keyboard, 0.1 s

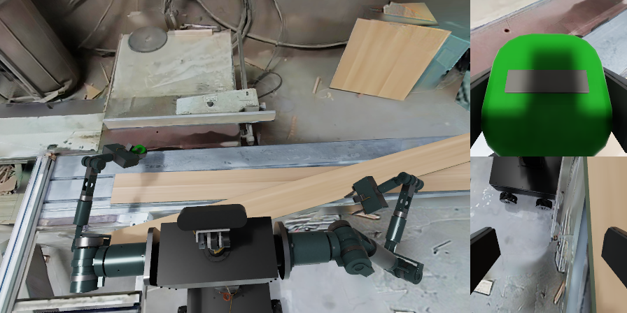R 559 1233 395, -41 91 -10, -23 1 97, 80. L -494 1182 658, 43 71 56, 83 -6 -56, 64. Camera 1328, 0 88 47, 100 0 0

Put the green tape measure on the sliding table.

L> a38 f22 s23 q1 x11
